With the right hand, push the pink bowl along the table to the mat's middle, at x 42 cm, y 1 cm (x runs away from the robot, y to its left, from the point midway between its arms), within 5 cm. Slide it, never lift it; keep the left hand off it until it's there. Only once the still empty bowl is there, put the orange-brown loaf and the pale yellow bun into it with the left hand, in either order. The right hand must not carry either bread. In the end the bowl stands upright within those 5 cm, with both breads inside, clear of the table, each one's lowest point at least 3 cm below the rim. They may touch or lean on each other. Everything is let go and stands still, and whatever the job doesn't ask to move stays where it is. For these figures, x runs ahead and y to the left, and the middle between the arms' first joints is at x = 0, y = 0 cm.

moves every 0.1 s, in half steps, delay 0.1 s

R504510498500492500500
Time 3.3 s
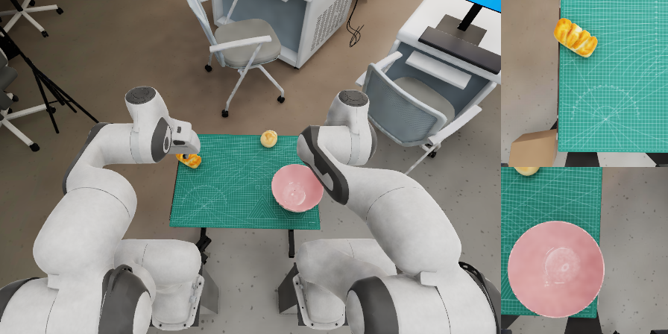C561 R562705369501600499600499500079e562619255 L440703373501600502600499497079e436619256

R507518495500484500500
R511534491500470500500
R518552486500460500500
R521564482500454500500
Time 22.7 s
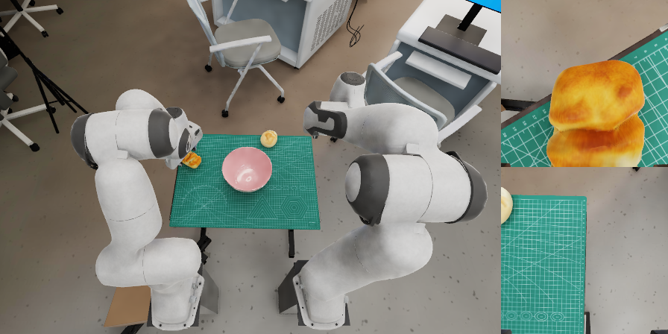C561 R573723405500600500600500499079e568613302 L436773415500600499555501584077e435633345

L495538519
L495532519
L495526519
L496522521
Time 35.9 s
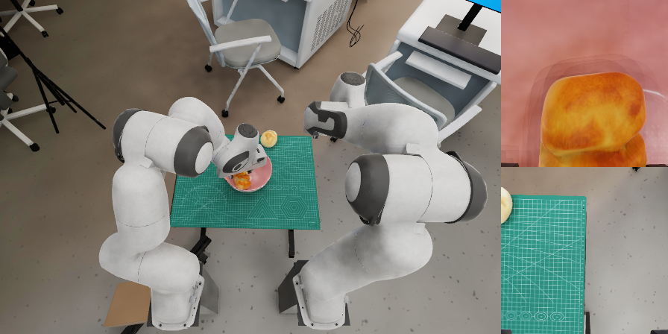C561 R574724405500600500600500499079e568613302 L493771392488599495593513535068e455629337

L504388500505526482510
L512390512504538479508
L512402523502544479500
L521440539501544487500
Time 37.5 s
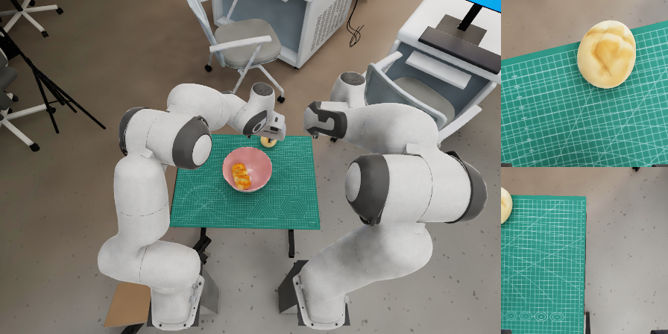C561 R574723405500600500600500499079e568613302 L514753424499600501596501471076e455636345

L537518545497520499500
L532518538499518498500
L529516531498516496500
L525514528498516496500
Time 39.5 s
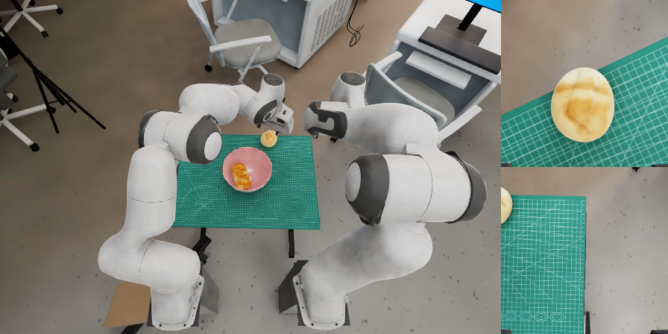C561 R574723405500600500600500499079e568613302 L523756436499600499588500453076e459648355

L498496496
L498496496
L498498496
L498498496
L498498496
L498498496
L498498496
L498498496
L498498496
L498498496
L498498496
L498498496
L498498496
L498498496
L503514507
L508530518
L514556531
L519582544
L520576546
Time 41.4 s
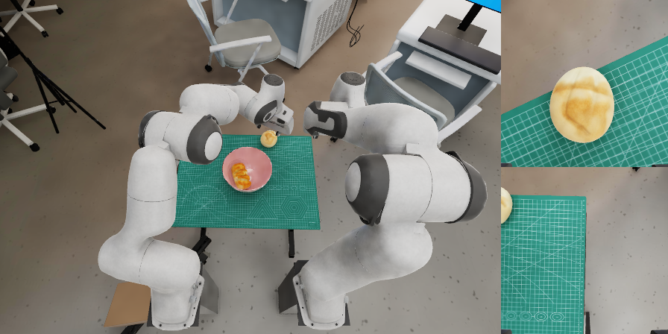C561 R574723405500600500600500499079e568613302 L523757436499600499588500453076e459649355

L518584542
L516580537
L512564532505502498500
L509560531506504499500
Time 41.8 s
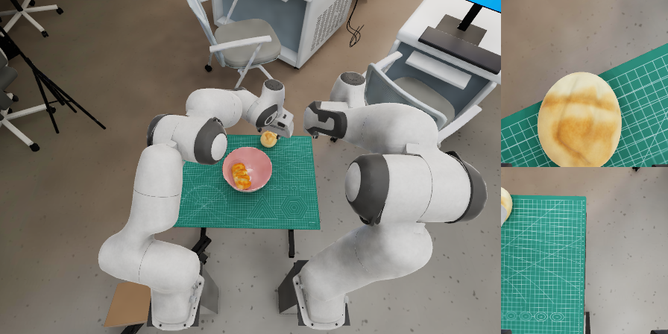C561 R574723405500600500600500499079e568613302 L524768439499600497589499454076e462657359

L508554529508504499500
L506552528506504499500
L508548527506502499500
L508542527507502501500
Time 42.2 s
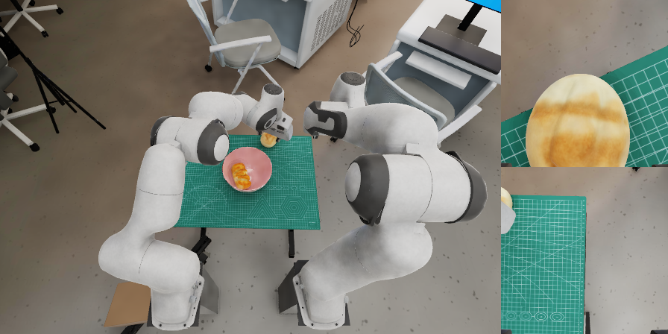C561 R574723405500600500600500499079e568613302 L525773439500600496589498454076e462661360

L508538527509502500500
L507538525509502500500
L507538525509502500500
L506540524507502501500
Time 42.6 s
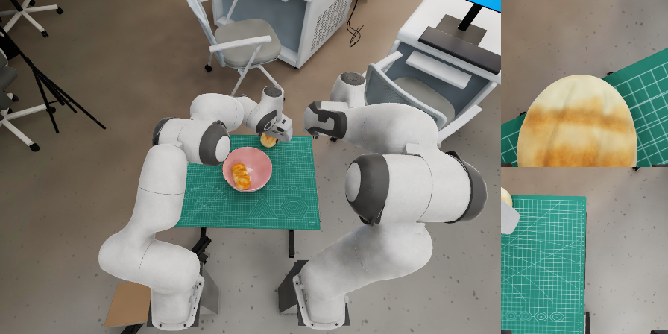C561 R574723405500600500600500499079e568613302 L525776439500600497589498454076e463663361

L507536525506502499500
L507532525506502499500
L507526525506502499500
L507522525507502501500
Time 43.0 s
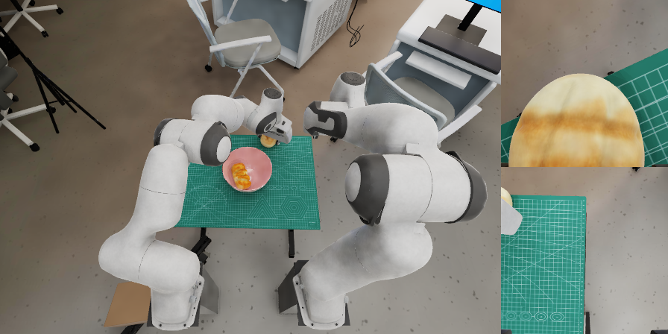C561 R574723405500600500600500499079e568613302 L525779439500600496589498454076e463665362

L506520524507502501500
L506518519506502499500
L506516513
L503510507
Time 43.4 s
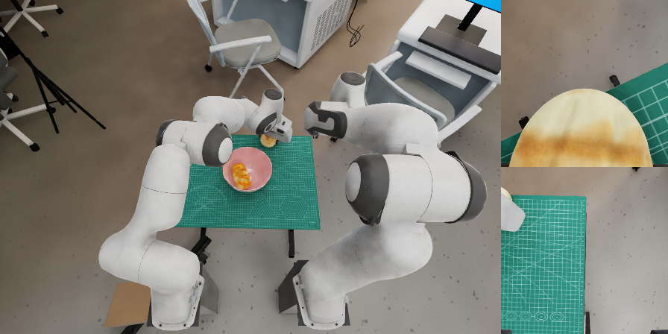C561 R574723405500600500600500499079e568613302 L525781442500600499588499453076e464667362

L500502504
L498496501
L499494498
L498494496
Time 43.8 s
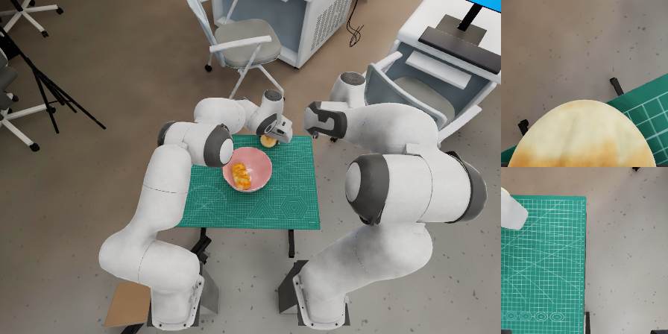C561 R574723405500600500600500499079e568613302 L526782443500600500588500453076e465669363

L498494496
L498496496
L498496496
L498496495
L498496495
L498496496
L498496495
L498496495
L498498495
L498498495
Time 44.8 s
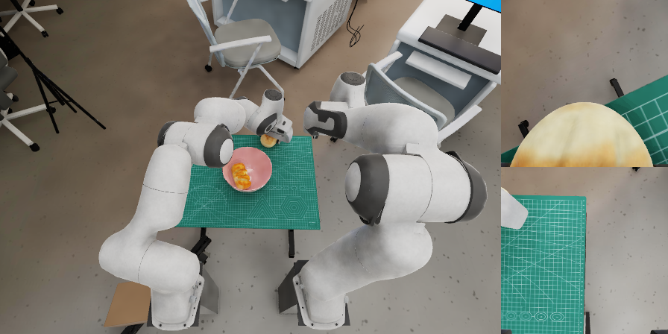C561 R574723405500600500600500499079e568613302 L526781443501600500588500453076e465669363

L496500495
L496500495
L497500497
hold
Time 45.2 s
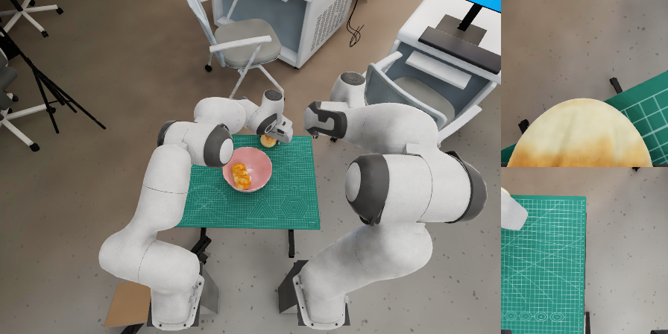C561 R574723405500600500600500499079e568613302 L526781442500600500588500453076e465668362

hold
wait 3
L500500500500500500495
L500500500500500500495
L500500500500500500495
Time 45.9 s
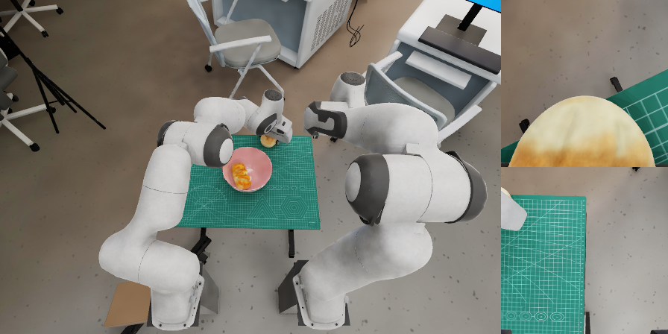C561 R574723405500600500600500499079e568613302 L525781442500600500588500453071e465668362

L500500500500500500494
L500500500500500500495
L500500500500500500495
L502478499500502500494
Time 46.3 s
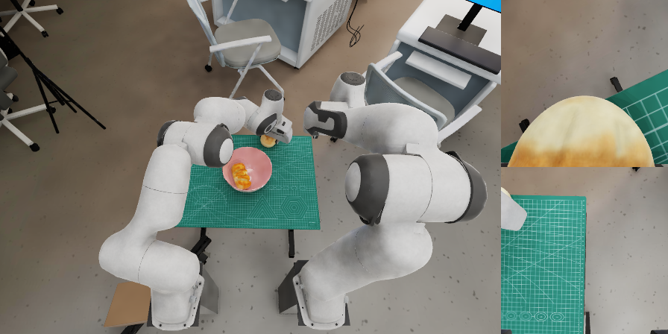C561 R574723405500600500600500499079e568613302 L525781442500600500588500453064e465668362

L502456499500504500495
L502416499500508500495
L500386496498512501507
L496368480497518499500
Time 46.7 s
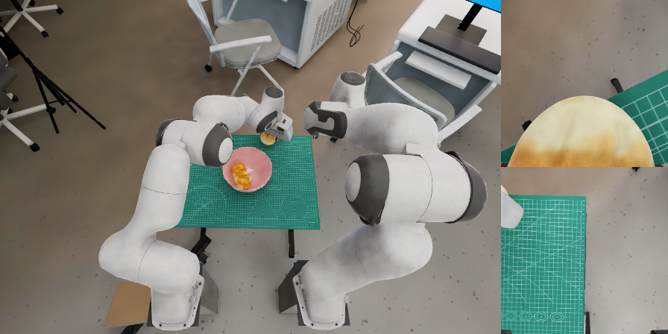C561 R574723405500600500600500499079e568613302 L525776443499600501587501451064e464664361

L491362465497524497500
L482390438495530498500
L473418418495532498500
L474448415494530496500
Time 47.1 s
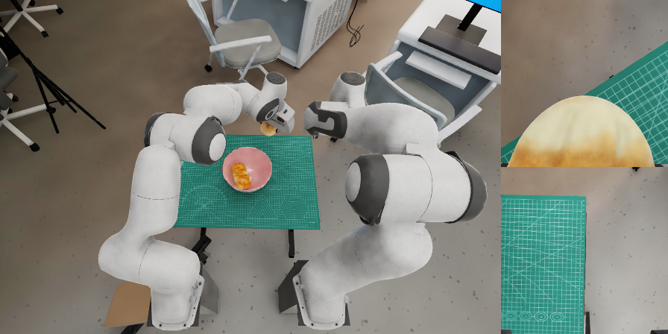C561 R574723405500600500600500499079e568613302 L524757440498600502580502440064e460651356

L471474408494532496500
L472490405496534495500
L475498413498530495500
L473500409499532494500
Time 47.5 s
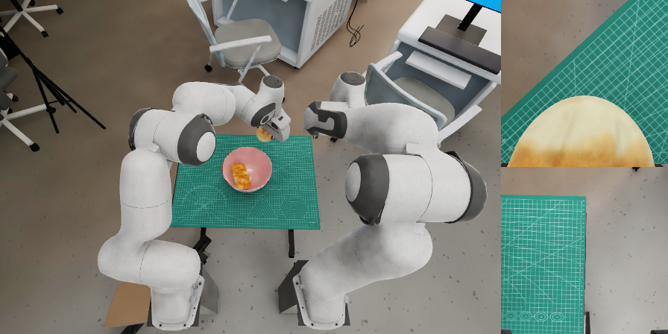C561 R574723405500600500600500499079e568613302 L519752428497600499569502428064e456641350

L473498409501534493500
L476496415501532493500
L475494417502532495500
L476492425502528495500
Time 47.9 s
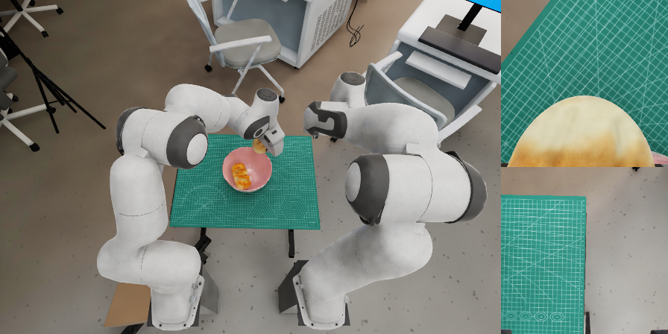C561 R574723405500600500600500499079e568613302 L515754416498600499558500419064e453635345

L480492435502526495500
L486490447502522495500
L493490464503518497500
L497490473504514494500
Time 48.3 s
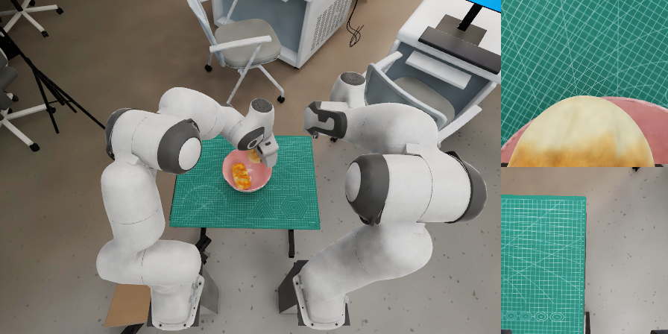C561 R574723405500600500600500499079e568613302 L511754405498600498546499411064e450629339

L502490479504512494500
L504492483504510494500
L503492486502510495500
L504490489502510495500
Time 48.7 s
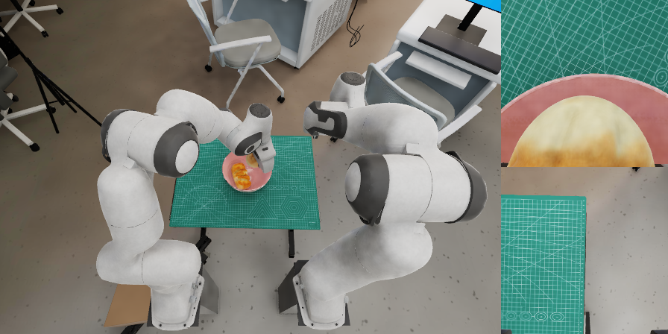C561 R574723405500600500600500499079e568613302 L509754400498600498541499409064e449627336

L504490489504510494500
L505490491504508494500
L507490495504506494500
L509488500504504494500
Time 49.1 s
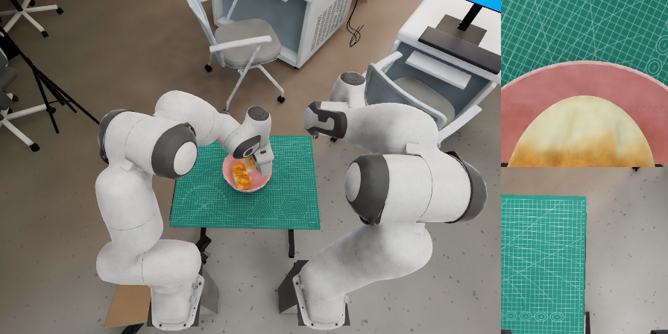C561 R574723405500600500600500499079e568613302 L507755397498600498537499407064e449626335

L512488503504504494500
L514488507504502494500
L514488507502502495500
L513490510
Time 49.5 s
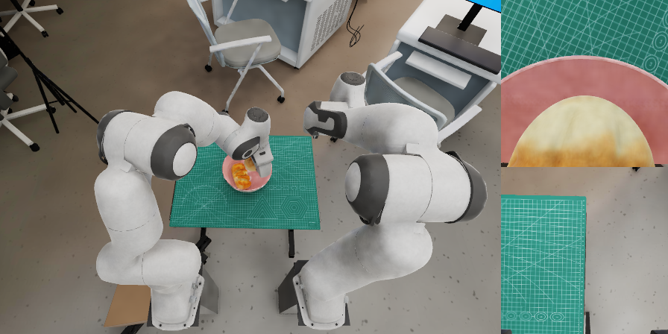C561 R574723405500600500600500499079e568613302 L507755397498600498536499407064e449626334

L510490509
L508494508
L507496506
L506498504
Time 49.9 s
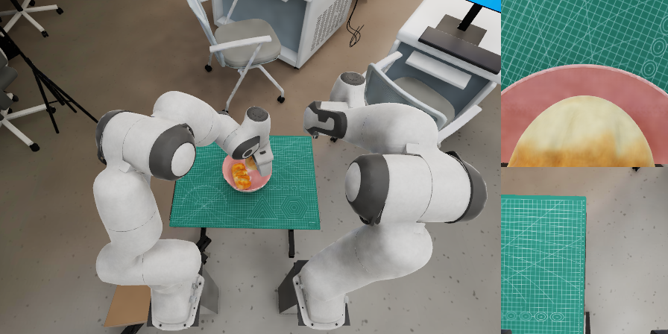C561 R574723405500600500600500499079e568613302 L508753397500600500535500406064e448625334

L505500502
L503500503
L503500503
hold
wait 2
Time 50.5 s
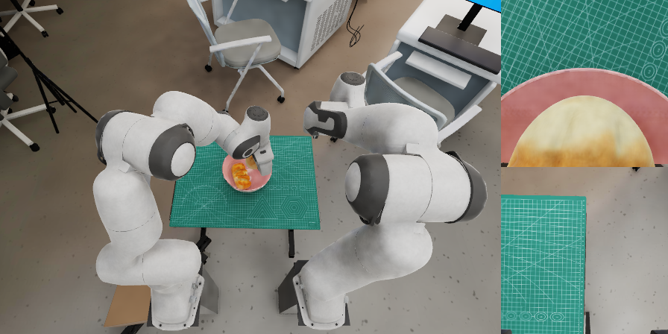C561 R574723405500600500600500499079e568613302 L509753398500600500535500406064e448625334

hold
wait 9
L503516501
L501530502
L501548502
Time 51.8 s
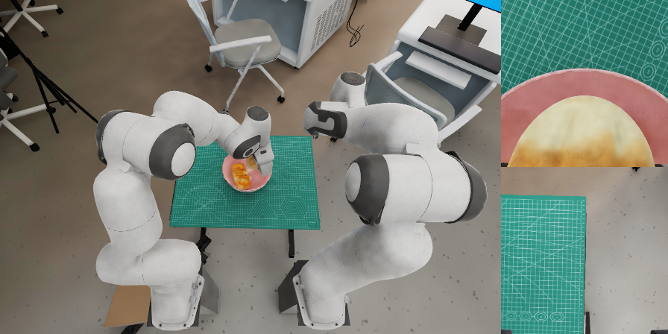C561 R574723405500600500600500499079e568613302 L509753397500600499535499406064e448626335

L500560504
L501554508
L502550510506498499500
L502542510507498501500
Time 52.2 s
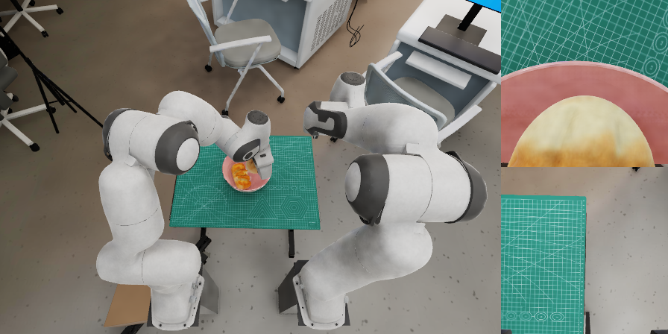C561 R574723405500600500600500499079e568613302 L509760396500600496534497406064e450629339

L502536510509498500500
L502530510509498500500
L502524510508498499500
L500522509506498499500
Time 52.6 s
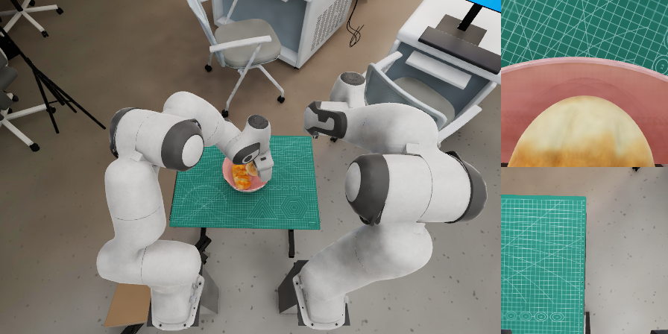C561 R574723405500600500600500499079e568613302 L509766397500600497534497406064e451632342

L500520509506498499500
L500522509507498501500
L500520509509498500500
L501516508508498499500
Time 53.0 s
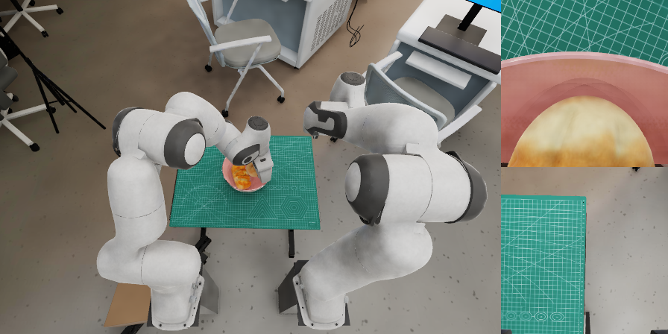C561 R574723405500600500600500499079e568613302 L509768397499600496534497406064e452634344

L501510508508498499500
L501504508506498499500
L500502509506498499500
L499502507506498499500
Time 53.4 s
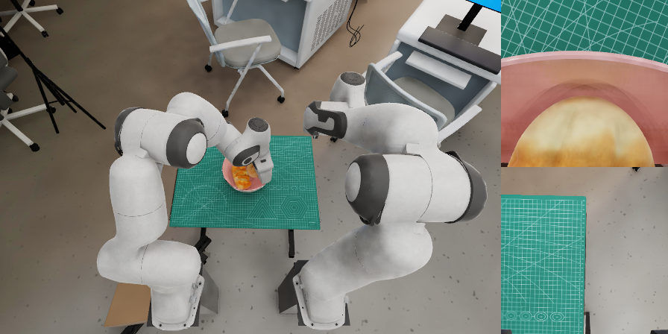C561 R574723405500600500600500499079e568613302 L509770397500600497534497406064e452635345

L498502505506498499500
L498502505506498499500
hold
hold
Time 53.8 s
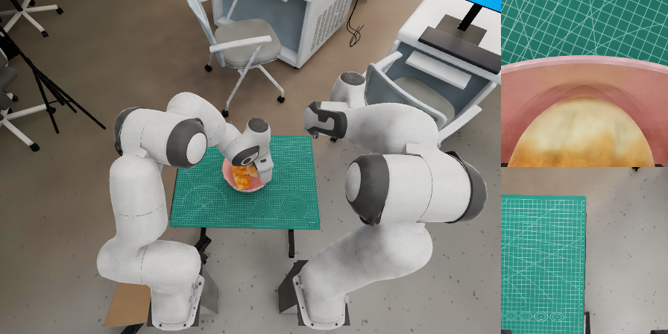C561 R574723405500600500600500499079e568613302 L509770398500600499535499406064e452635345

hold
L500500496
L498500496
L498500496
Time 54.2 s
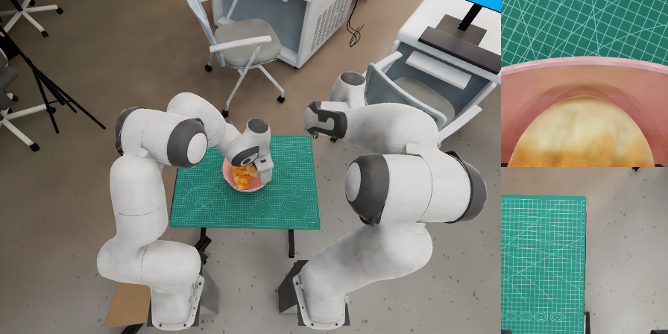C561 R574723405500600500600500499079e568613302 L510770398500600500535500406064e452635345

L498500496
L498498496
L498498496
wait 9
L498498501500500500514
L498498501500500500514
L498498501500500500511
hold
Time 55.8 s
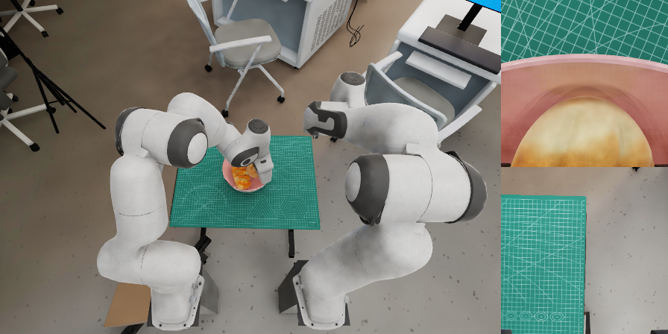C561 R574723405500600500600500499079e568613302 L510770398500600500535500406077e452635345

hold
hold
L499478498
L499460498
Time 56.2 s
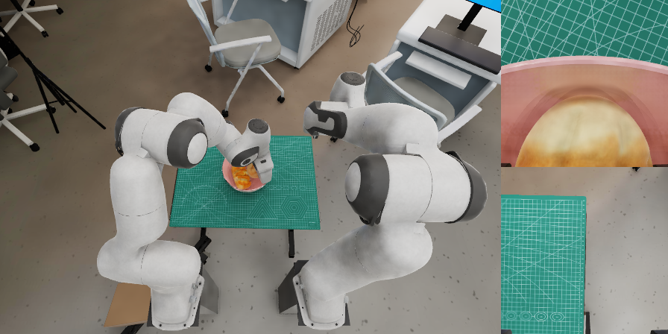C561 R574723405500600500600500499079e568613302 L510770398500600500535500406077e452634344

L498422496
L495392493
L481372487
L468364481
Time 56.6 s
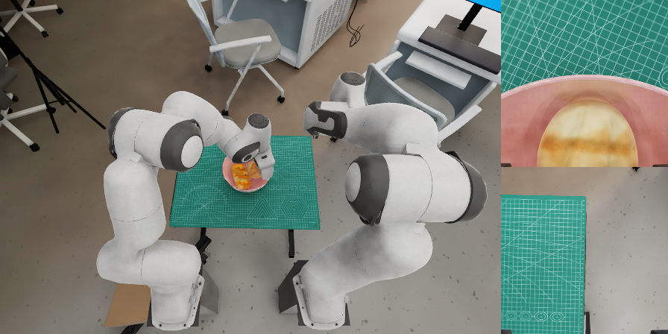C561 R574723405500600500600500499079e568613302 L510763399501600501536501407077e451631341

L459374476
L456386474
L467426475
L482460479
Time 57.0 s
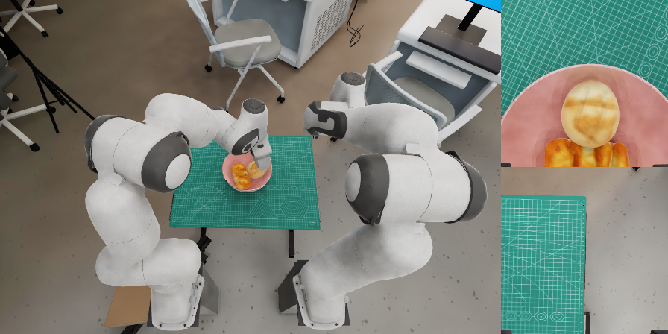C561 R574723405500600500600500499079e568613302 L505742398500600502537502407077e447620325

L495486485496504500500
L505500487493504499500
L508504492492504497500
L508502494492504497500
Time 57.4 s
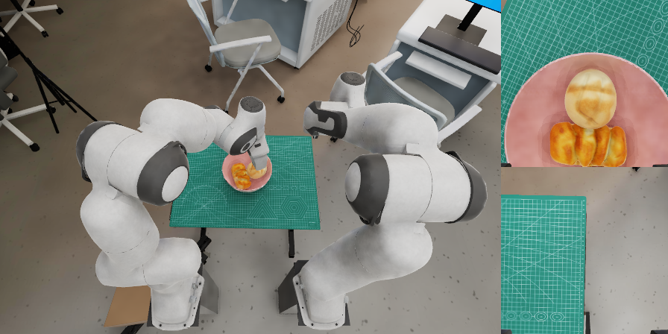C561 R574723405500600500600500499079e568613302 L503738396498600503536503407077e447618319

L507502497494502496500
L507500501
L506500504
L504500505
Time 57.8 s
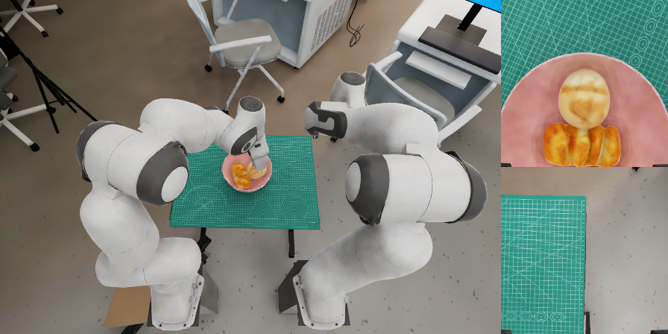C561 R574723405500600500600500499079e568613302 L503738395500600500536501407077e447617319

L504500505
L504500505
L504502505
L504502505
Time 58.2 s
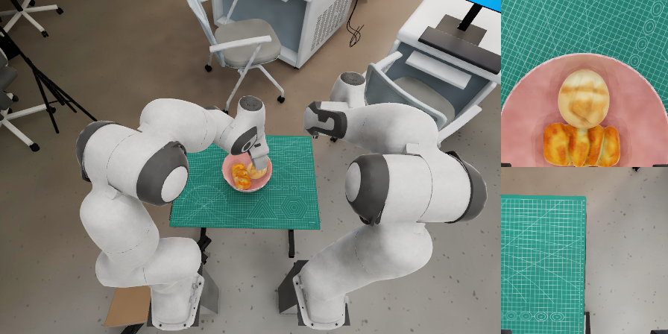C561 R574723405500600500600500499079e568613302 L503738395500600500535500407077e447618319

L503502503
hold
hold
hold
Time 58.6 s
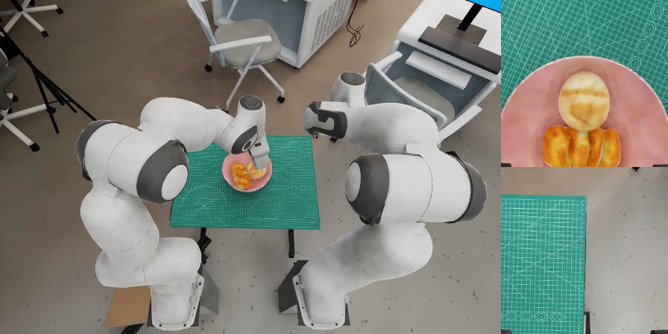C561 R574723405500600500600500499079e568613302 L504739396500600500536499407077e447618320

hold
hold
hold
hold
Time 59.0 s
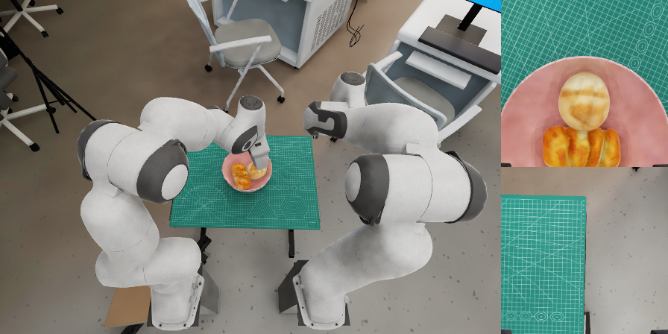C561 R574723405500600500600500499079e568613302 L504739396500600499536499407077e447618320

hold
hold
hold
hold
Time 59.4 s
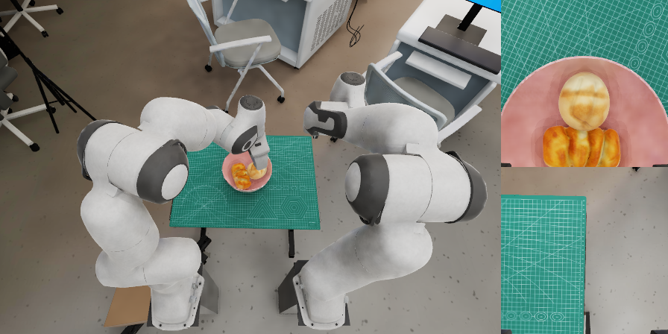C561 R574723405500600500600500499079e568613302 L504739396500600499536499407077e447618320

hold
hold
hold
hold
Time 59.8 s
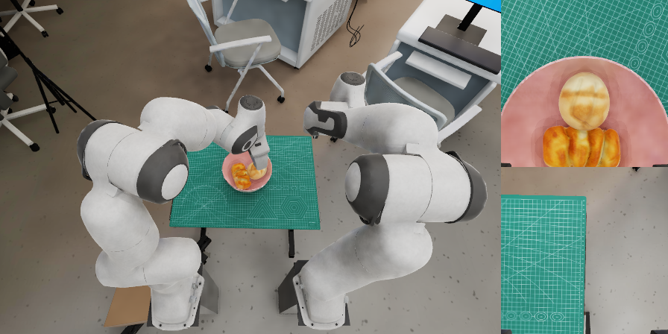C561 R574723405500600500600500499079e568613302 L504739396500600499536499407077e447618320

done
